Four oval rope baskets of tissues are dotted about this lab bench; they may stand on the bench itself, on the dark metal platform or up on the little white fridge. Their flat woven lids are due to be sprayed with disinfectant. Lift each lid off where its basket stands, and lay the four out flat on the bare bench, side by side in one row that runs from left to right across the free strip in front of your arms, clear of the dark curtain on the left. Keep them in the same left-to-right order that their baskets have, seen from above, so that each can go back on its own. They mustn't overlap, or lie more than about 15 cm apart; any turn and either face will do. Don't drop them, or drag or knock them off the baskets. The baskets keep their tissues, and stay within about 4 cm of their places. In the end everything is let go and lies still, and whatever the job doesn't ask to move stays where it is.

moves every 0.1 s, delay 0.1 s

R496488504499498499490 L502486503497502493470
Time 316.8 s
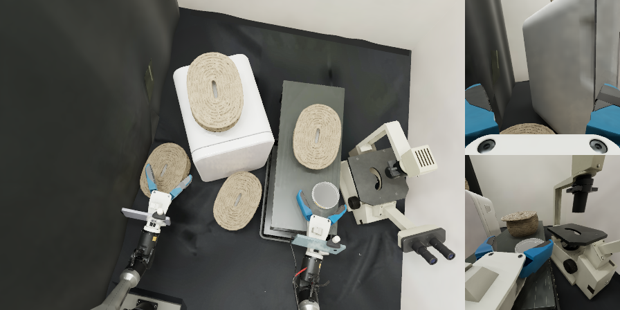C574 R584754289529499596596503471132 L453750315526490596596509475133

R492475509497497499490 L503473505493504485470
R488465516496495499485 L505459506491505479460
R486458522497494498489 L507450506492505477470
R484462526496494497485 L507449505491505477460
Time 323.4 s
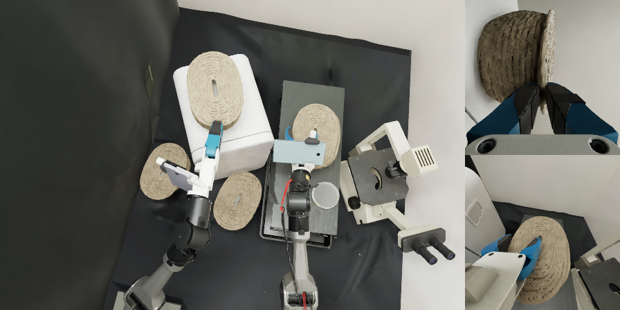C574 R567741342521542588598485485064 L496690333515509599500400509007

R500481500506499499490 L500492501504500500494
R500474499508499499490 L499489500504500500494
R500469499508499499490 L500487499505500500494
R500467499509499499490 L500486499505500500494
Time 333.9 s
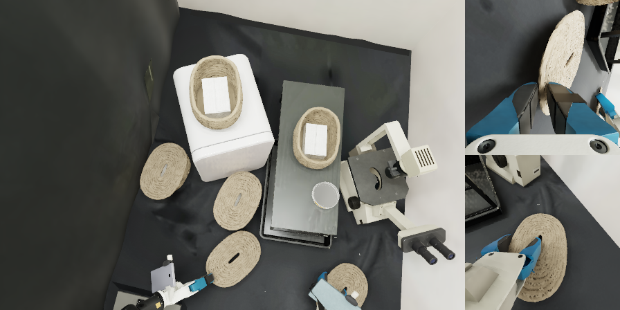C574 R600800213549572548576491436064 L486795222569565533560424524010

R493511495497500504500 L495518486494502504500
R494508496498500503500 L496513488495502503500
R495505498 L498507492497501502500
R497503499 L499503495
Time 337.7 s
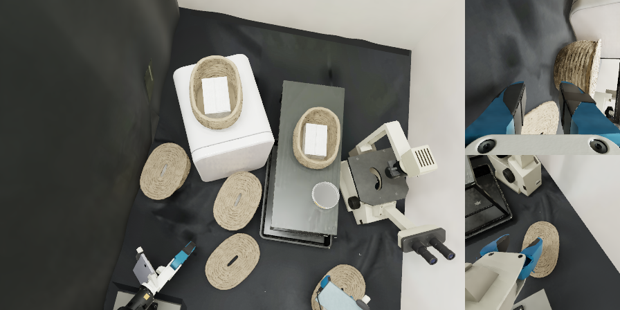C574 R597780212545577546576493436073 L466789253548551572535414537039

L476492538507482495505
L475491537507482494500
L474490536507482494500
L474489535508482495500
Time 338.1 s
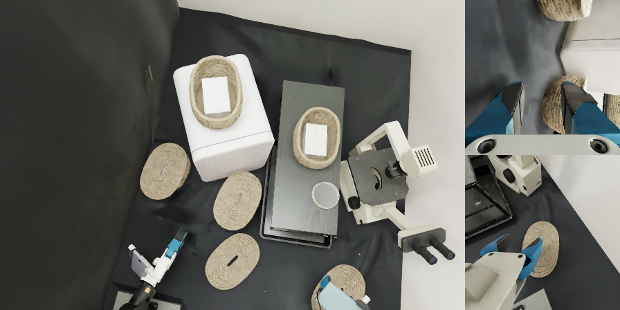C574 R597780212545577546576493436073 L457788265534544583520410539044

L474488534509482496500
L472487533509481497500
L470487532509480496500
L479490522507487497500
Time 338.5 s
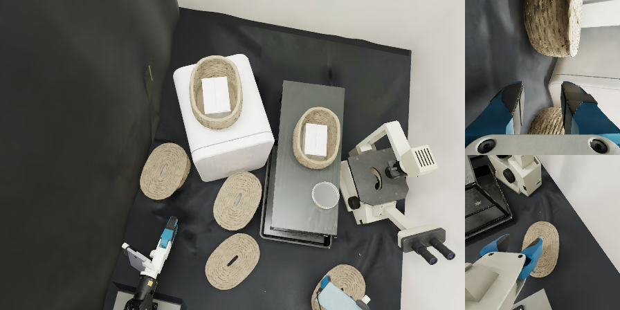C574 R597780212545577546576493436073 L448787275516537591511407536044

L483487521507488496500
L486487521507489497500
L487486521507490497500
L491487516507492498500
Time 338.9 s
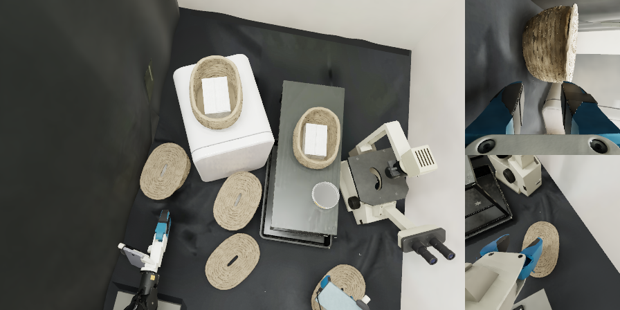C574 R597780212545577546576493436073 L442786281504533594504406533044

L493488514506494498500
L494490513505494498500
L495490512505495498500
L495490512505495498500
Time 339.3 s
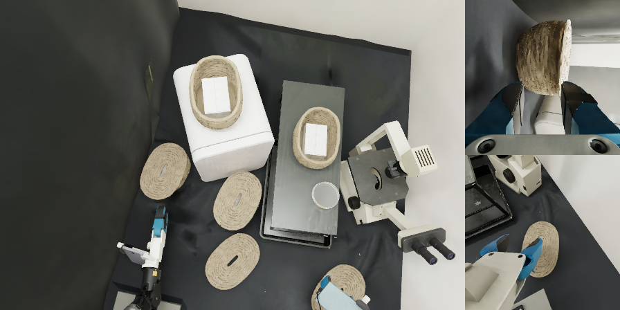C574 R597780212545577546576493436073 L439785284498530595501405530044

L496490511505496498500
L496491511505496498500
L496491510505496499500
L497491509504497499500
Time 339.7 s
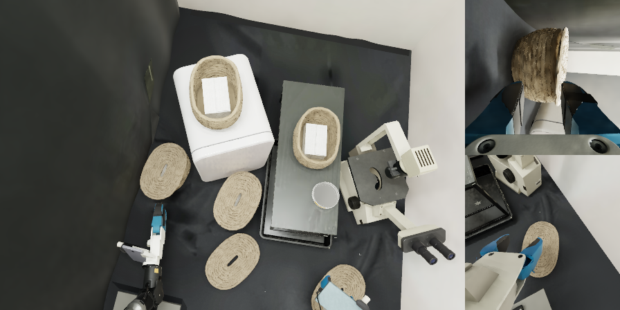C574 R597780212545577546576493436073 L437785287494528596499404528044

L499491507504498499500
L501492505503499499500
L501493504
L501493504
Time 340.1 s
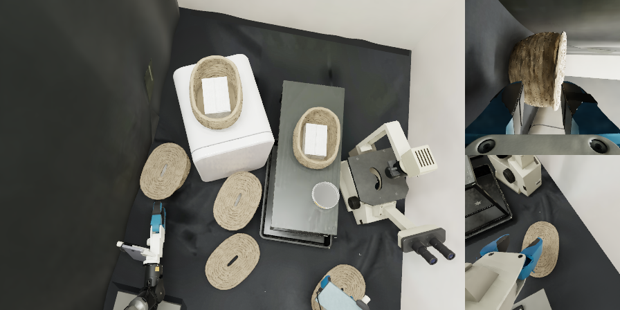C574 R597780212545577546576493436073 L436784288492527596498404527044

L502493504
L502494503
L502496502
L501498501
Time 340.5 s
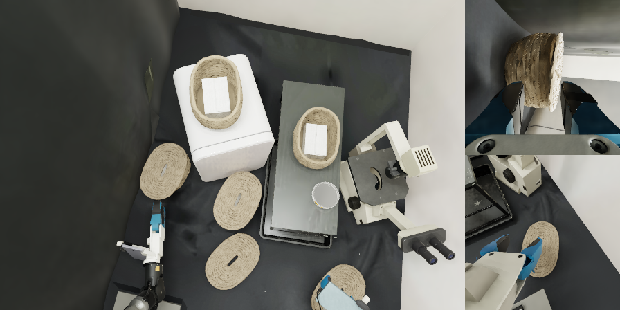C574 R597780212545577546576493436073 L436783288492525596497403525044

hold
hold
hold
hold
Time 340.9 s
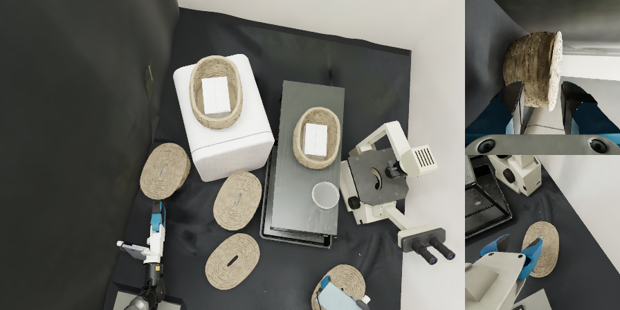C574 R597780212545577546576493436073 L437783289492525597497403524044

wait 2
L499501507
L499502515
L500502519
L501503519
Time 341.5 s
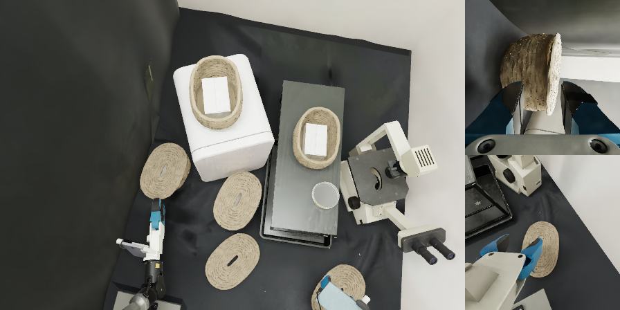C574 R597780212545577546576493436073 L436782293491524597497403523044

L502504513499501500492
L502506508498501500492
L502506503498501500478
L502506501498501500481
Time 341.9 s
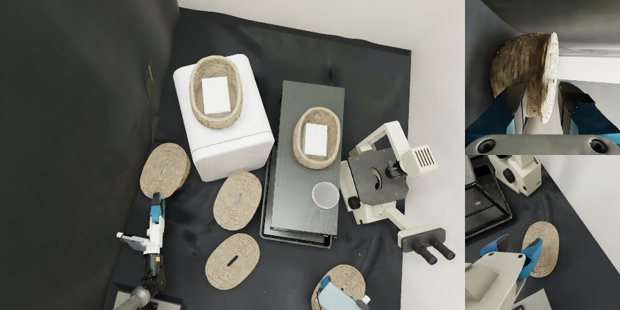C574 R597780212545577546576493436073 L436782296491523597498403523027

L502506499498501500492
L502505499
L501505499
L501505499
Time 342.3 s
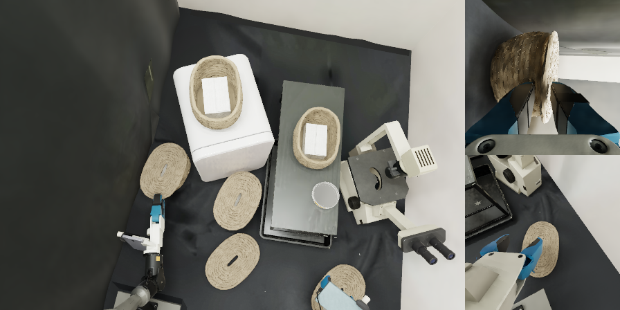C574 R597780212545577546576493436073 L436782296492523597498403523018

L501504499499500499482
L501503499499500499482
L500506498498500500492
L500509497497500500493
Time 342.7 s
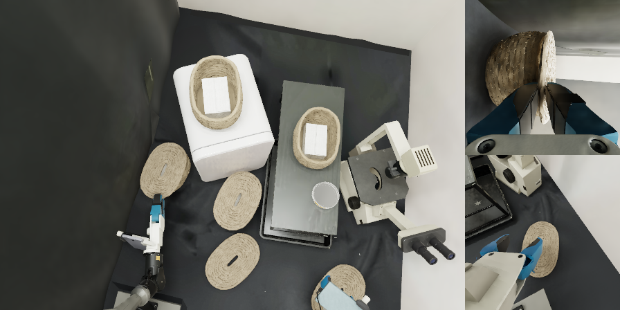C574 R597780212545577546576493436073 L436781297492522597497402521007

L500509497497500500493
L500508497
L500501497499500500493
L501494498502500500493
L501487499504500501493
L500479500506500501494
L499473500508500501493
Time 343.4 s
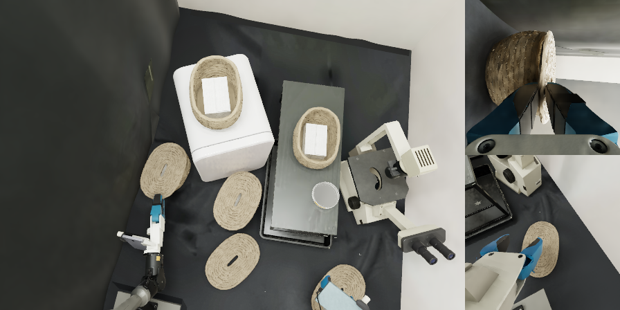C574 R597780212545577546576493436073 L436780297492521597497402521007

L499467501510500501494
L499463501511500502494
L498458501512500502494
L498462502512499502494
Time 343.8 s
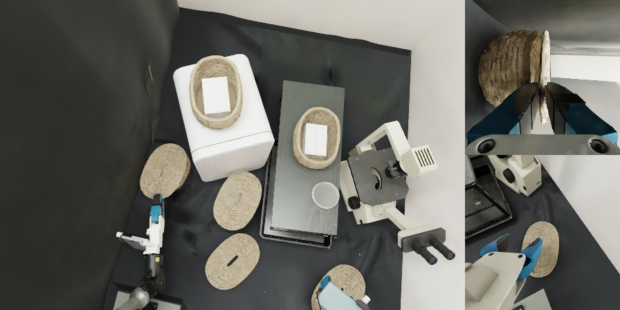C574 R597780212545577546576493436073 L436777296493518598498402518006

L498467502510499501494
L497470502510499501495
L496471503509499501495
L496471503509499500495
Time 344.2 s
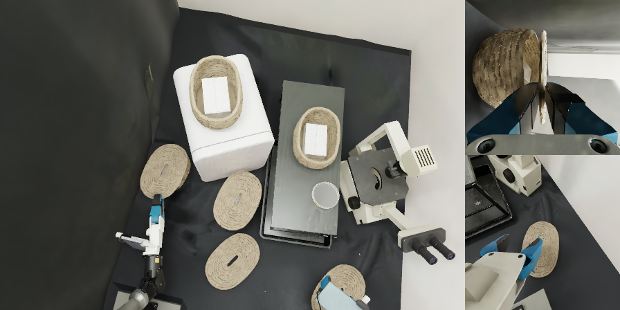C574 R597780212545577546576493436073 L437776296493518598498402517006

L496471503509498500495
L496474503509499501495
L497479503507499501495
L499486502505499500495
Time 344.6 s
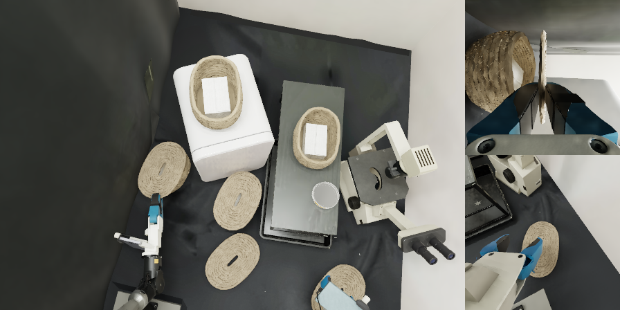C574 R597780212545577546576493436073 L436770297492511599499401511006

L500494501
L501497501
hold
L501502500
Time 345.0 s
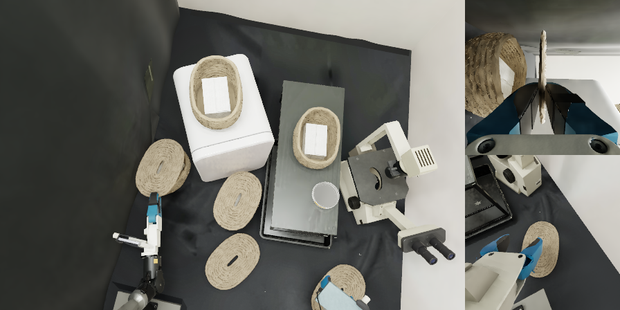C574 R597780212545577546576493436073 L436768297492509599499400508006

L500503500
L500502500
L500502500
L500502500
L500502500
hold
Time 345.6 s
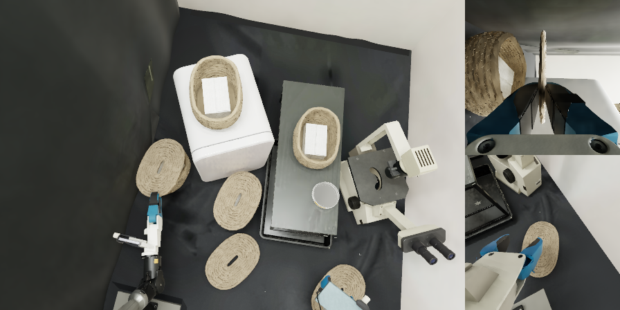C574 R597780212545577546576493436073 L436768297492509599499400509006

hold
hold
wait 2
L498492492498505502506
L497483484496510504500
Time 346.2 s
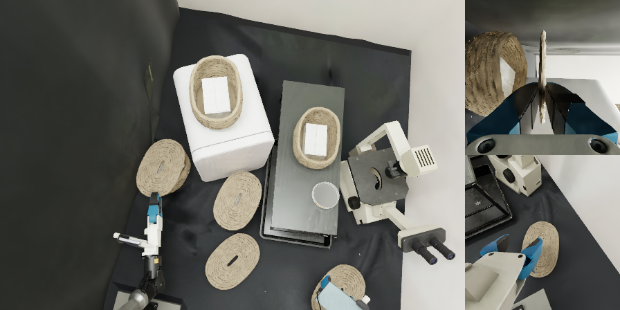C574 R597780212545577546576493436073 L436767297492509599498400509006

L498483478495512507500
L503489474493513509500
L505495473492512509500
L505497472491512509500
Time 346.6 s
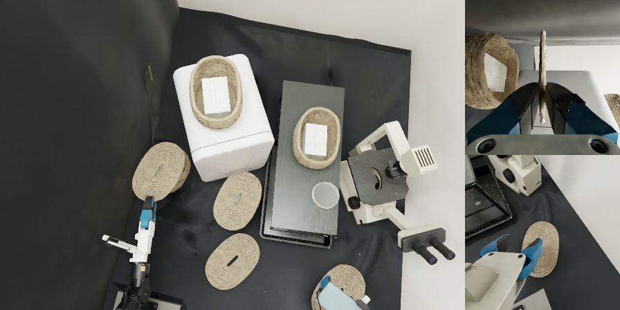C574 R597780212545577546576493436073 L435759290504512599503401512006

L505496472491510508500
L504494472491509507500
L506492470490508505500
L505492469489508505500
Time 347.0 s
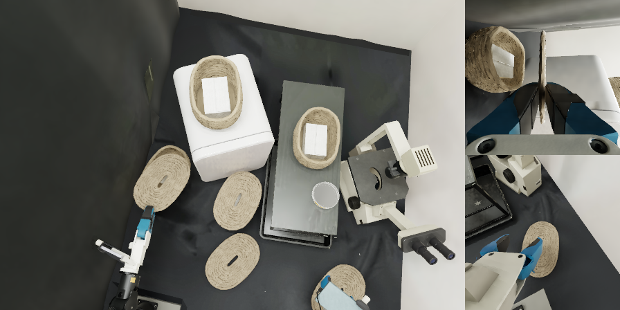C574 R597780212545577546576493436073 L436756281513521597510403520006

L510492466488508505500
L513492463487509505500
L515493461486509504500
L516495460484509503500
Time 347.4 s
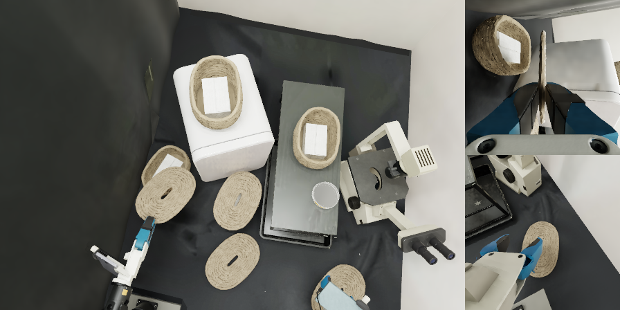C574 R597780212545577546576493436073 L440750270522533592518406530006

L516501459481508503500
L516505458479508503500
L513515462477506504500
L510523467475504505500
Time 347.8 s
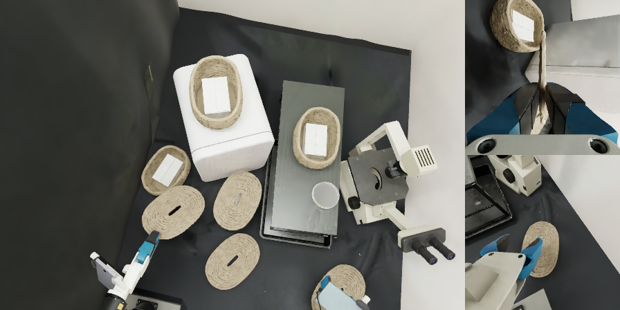C574 R597780212545577546576493436073 L446748258529550582525414544006

L513533474473503505500
L515538477473503505500
L510541484482502503500
L503543490490500502500
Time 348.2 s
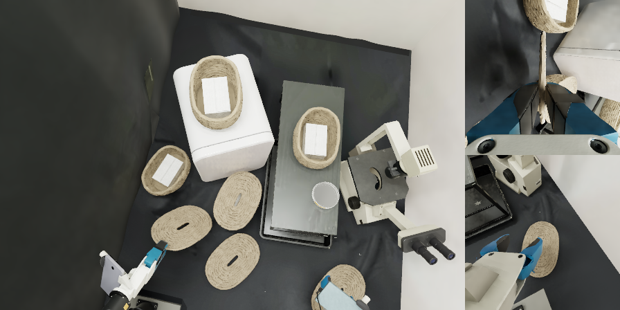C574 R597780212545577546576493436073 L451757251530570565530428563006

L495543484493500502500
L490540477494500502500
L488533475495500502500
L489533475496500502500
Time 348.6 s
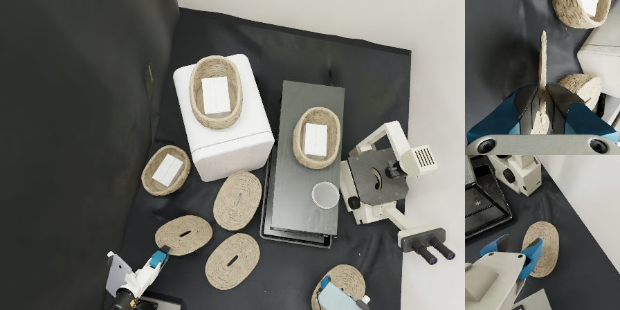C574 R597780212545577546576493436073 L450768247529574561531432567006

L488540473494500504500
L487544473492500504500
L486551472489500505500
L486555472488501507500
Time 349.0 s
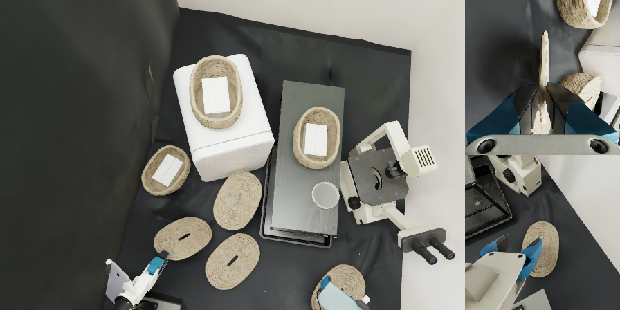C574 R597780212545577546576493436073 L448773243530571564529430565007

L487555472487501507506
L488550473487501507500
L488550473487502507500
L488550473486502507500
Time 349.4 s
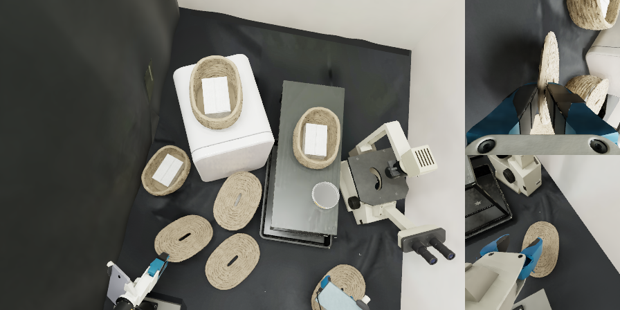C574 R597780212545577546576493436073 L447778242530571564528430565008

L489551473486502508506
L490549472486502508500
L489547472486501507500
L487545473486501507506
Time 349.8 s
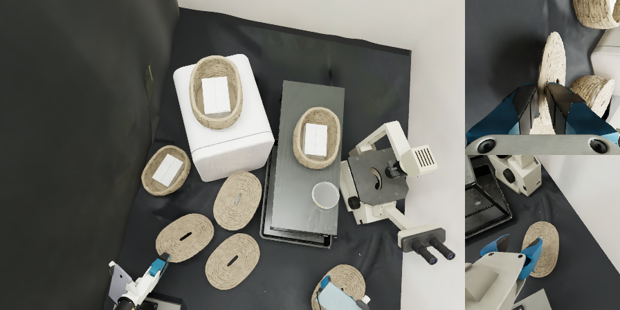C574 R597780212545577546576493436073 L447782242530572563528430566010

L487546473486501508500
L488545473486502508500
L489541474487501507500
L488539474487502507506
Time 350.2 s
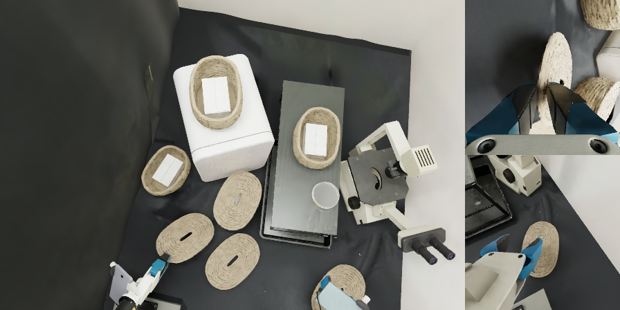C574 R597780212545577546576493436073 L447785241529573562529432567011

L488538474487502507500
L489536474487502507500
L491535475488502506500
L491534475488501506500
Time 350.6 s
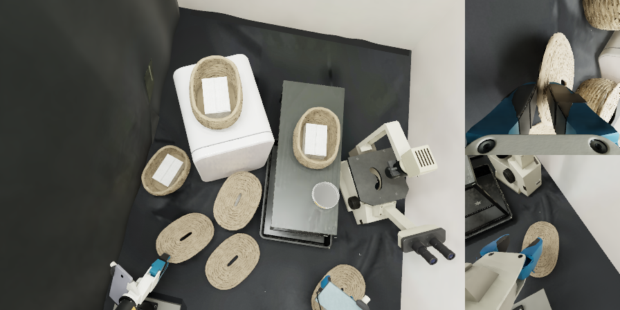C574 R597780212545577546576493436073 L446786241528574561530433568012

L491529478489501506500
L492523481491501505506
L493518484492501504500
L495514487494501503500
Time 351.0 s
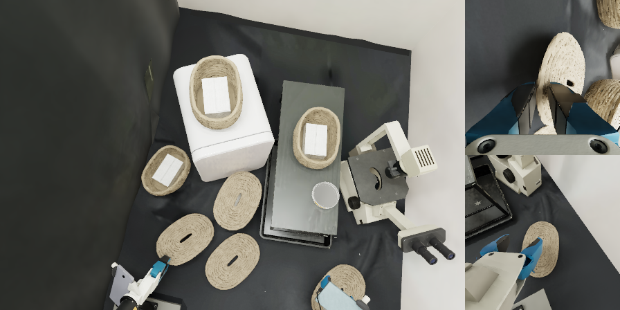C574 R597780212545577546576493436073 L445791237527578557532437571015

L497508492496501502506
L499505495
L500503497
L501497502501500499506
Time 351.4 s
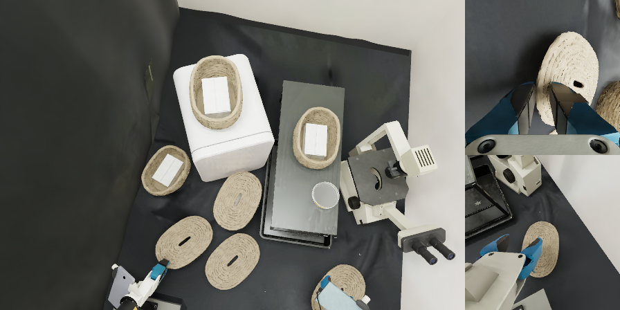C574 R597780212545577546576493436073 L444795234524582552535443574017

L502494506
L504491508504500498500
L505488511505499498500
L505486513506499497500
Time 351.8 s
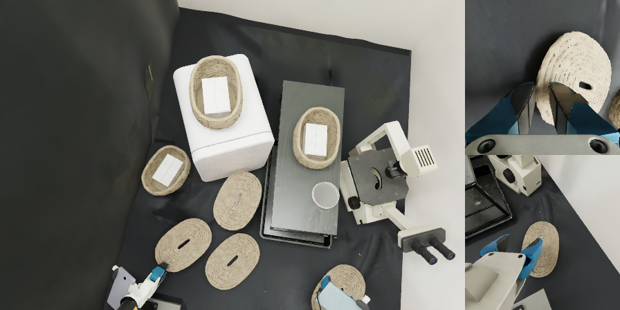C574 R597780212545577546576493436073 L443798231524585548537447576016

L504486513506498497500
L503487513506499498500
L503488511505499498500
L503490508504500498506
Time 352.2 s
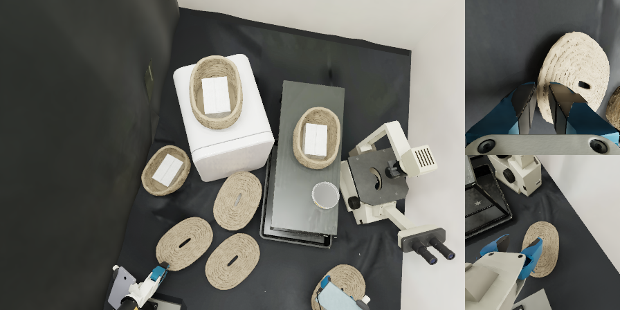C574 R597780212545577546576493436073 L443797233524583550535444575013

L501493505
L501497502501500500506
L502499499
L502499499500500499506
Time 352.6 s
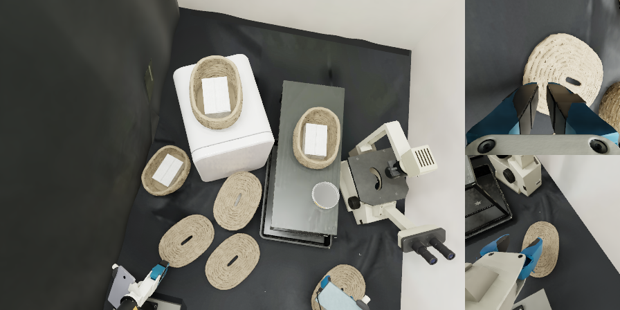C574 R597780212545577546576493436073 L444795234525582552535442574008

L498501500
L498501500500500501506
L500500500
L500500500500500500506
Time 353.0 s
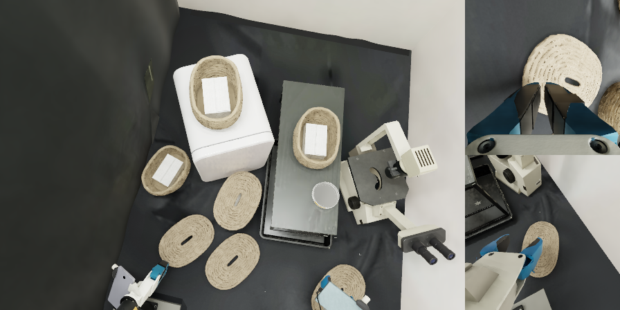C574 R597780212545577546576493436073 L444795234524582552535442574003

hold
L499500500500500500506
hold
hold
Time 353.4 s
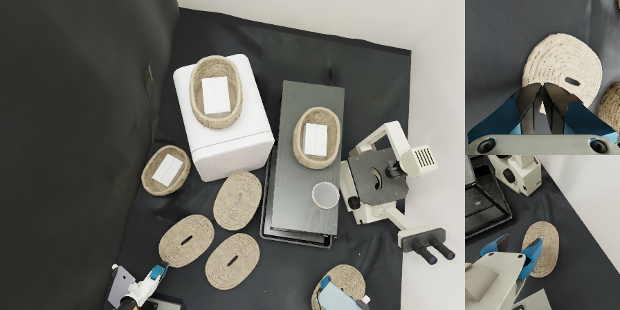C574 R597780212545577546576493436073 L443795234524582552535442574000

hold
hold
hold
hold
